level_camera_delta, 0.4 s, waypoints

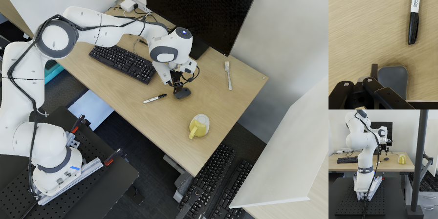R 42 938 616, -11 99 -9, -42 4 91, 75. Camera 1022, 0 89 46, 100 0 0

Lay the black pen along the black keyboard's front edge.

R413482471506505495499
